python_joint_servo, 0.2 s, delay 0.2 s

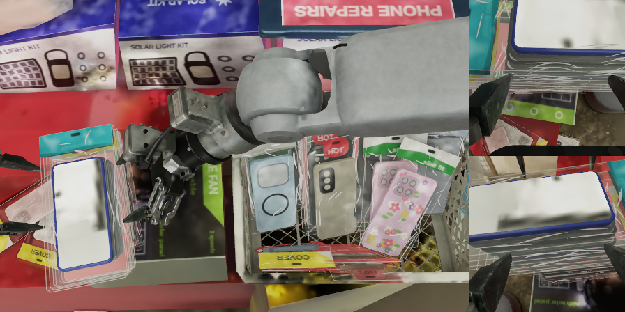R joints -125 -62 94 109 96 -22 -15, 380 173 461, 1 73 -68, 100 -1 0, 88. L joints 89 20 -52 -95 -59 0 75, 395 291 460, 0 -64 -77, -100 0 0, 88. Camera 117 62 1123, 39 -8 -92, -21 -98 0
right.servo_j([-2.174, -1.076, 1.638, 1.897, 1.676, -0.379, -0.269])
right.gripper.move(0.088)
left.servo_j([1.548, 0.350, -0.903, -1.666, -1.028, 0.000, 1.304])
left.gripper.move(0.088)

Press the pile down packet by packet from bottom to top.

right.servo_j([-2.160, -1.088, 1.621, 1.895, 1.691, -0.363, -0.268])
left.servo_j([1.525, 0.374, -0.861, -1.671, -1.051, -0.017, 1.287])
